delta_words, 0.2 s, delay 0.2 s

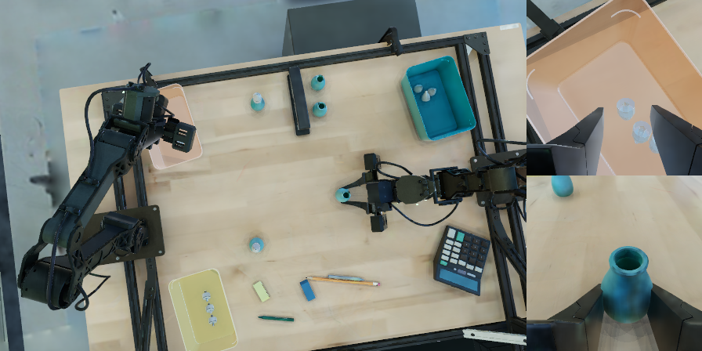R 206 983 13, -88 48 -8, -9 -1 100, 28. L -238 929 187, 12 91 39, 95 1 -30, 33. Camera 1009, 0 100 6, 100 0 0

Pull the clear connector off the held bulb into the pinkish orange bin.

R left 17 up 10 away 142 cw 26 close 13 L right 0 tipaway 0 open 1
